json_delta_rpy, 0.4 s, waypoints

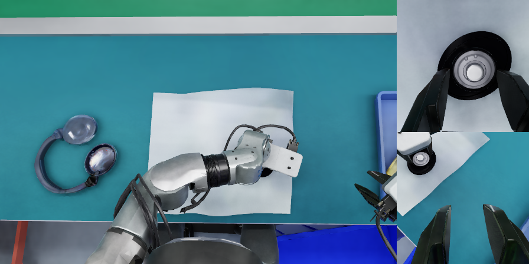R 169 -292 157, 49 49 -72, 70 -72 -1, 29. L 209 -108 21, -10 -22 -97, -96 29 4, 44. Camera 171 13 829, 12 3 -99, 4 -100 -2

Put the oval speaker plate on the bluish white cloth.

{"right": {"position": {"x": 1.6, "y": -2.6, "z": 2.3}, "rotation": {"roll": -0.1, "pitch": -0.5, "yaw": -0.4}}, "left": {"position": {"x": 0.4, "y": -5.0, "z": 0.5}, "rotation": {"roll": -0.5, "pitch": -1.3, "yaw": -0.4}, "grip": 0.00}}
